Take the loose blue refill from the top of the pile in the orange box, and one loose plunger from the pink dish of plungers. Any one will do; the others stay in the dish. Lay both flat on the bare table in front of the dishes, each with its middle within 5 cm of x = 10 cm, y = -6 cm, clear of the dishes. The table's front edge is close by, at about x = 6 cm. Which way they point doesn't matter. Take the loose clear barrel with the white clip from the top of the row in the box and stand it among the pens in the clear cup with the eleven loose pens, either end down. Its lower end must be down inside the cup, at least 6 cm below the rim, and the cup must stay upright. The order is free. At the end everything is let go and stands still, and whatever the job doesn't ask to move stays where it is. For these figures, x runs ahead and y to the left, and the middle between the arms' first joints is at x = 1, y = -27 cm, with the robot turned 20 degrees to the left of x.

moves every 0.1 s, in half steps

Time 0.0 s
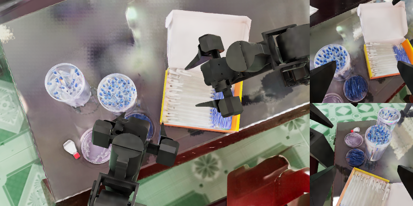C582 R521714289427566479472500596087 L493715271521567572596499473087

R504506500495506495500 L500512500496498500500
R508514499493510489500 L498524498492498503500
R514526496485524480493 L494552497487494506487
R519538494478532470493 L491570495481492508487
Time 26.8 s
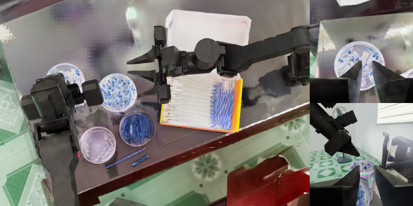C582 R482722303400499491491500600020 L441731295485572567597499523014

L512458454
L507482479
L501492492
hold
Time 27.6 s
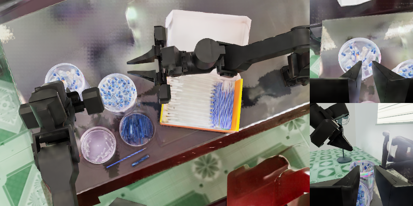C582 R482722303400499491491500600020 L443726289485573567597499523014

hold
hold
hold
hold
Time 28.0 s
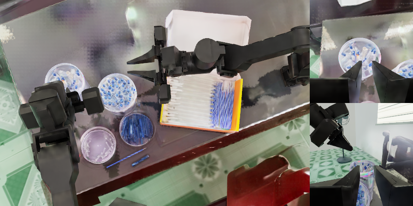C582 R482722303400499491491500600020 L443726289485573567597499523014

hold
hold
hold
hold
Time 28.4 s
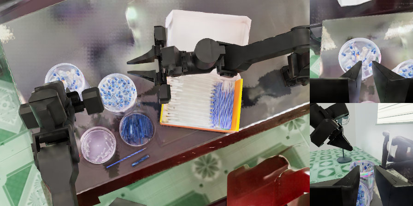C582 R482722303400499491491500600020 L443726289485573567597499523014

done
